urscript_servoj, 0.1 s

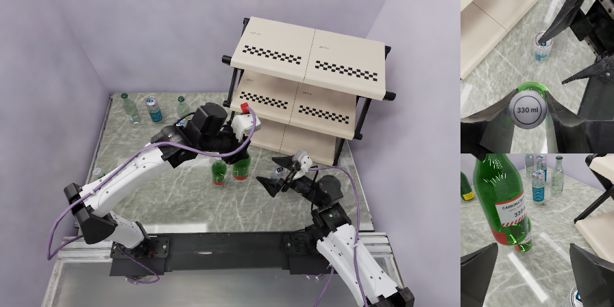R joints 20 23 14 13 -31 3, 202 -134 223, 62 78 5, 79 -62 -2, 86. L joints -53 84 92 -40 14 8, 217 -50 312, 29 -80 -52, -93 -35 2, 31. Camera -173 13 949, 51 -3 -86, -2 -100 2
servoj([0.3571, 0.4101, 0.2488, 0.2233, -0.5444, 0.0604]) # right
rq_move(0) # right
servoj([-0.9267, 1.4736, 1.6013, -0.6992, 0.2472, 0.1317]) # left
rq_move(162) # left

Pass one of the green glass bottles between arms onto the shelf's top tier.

servoj([0.5442, 0.4883, 0.1938, 0.4906, -0.4446, 0.1057]) # right
servoj([-0.9057, 1.5150, 1.7267, -0.6536, 0.3156, 0.1798]) # left
rq_move(255) # left
